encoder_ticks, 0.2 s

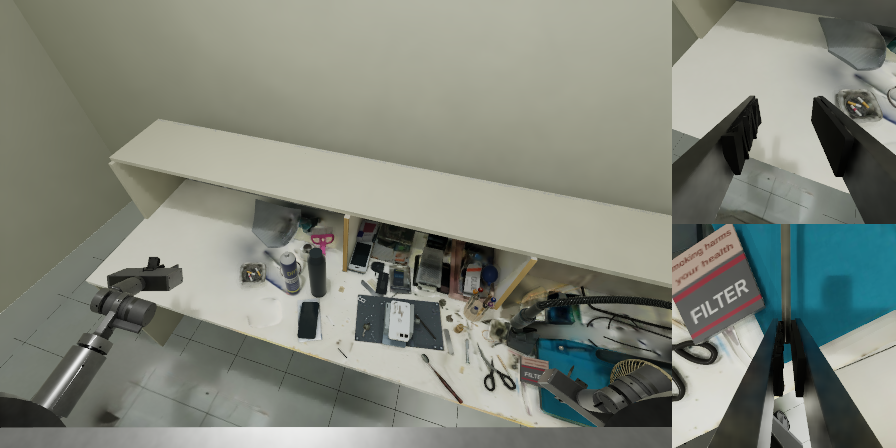R joints 68 -53 -88 -82 11 56 68, 297 -654 82, 25 -24 -94, -69 -72 0, 6. L joints 83 81 -94 -81 13 44 -19, 635 537 248, 74 2 -67, 1 -100 -1, 38. Torso joints 340. Base. Camera 62 -1 1114, 66 0 -75, 0 -100 0
2821,1443,1051,1111,2176,2680,2817,6,2992,2973,981,1128,2201,2548,1837,38,340,0,0,2048

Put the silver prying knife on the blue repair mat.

2831,1437,1044,1135,2171,2663,2815,0,2992,2973,981,1128,2201,2548,1837,36,340,0,0,2048
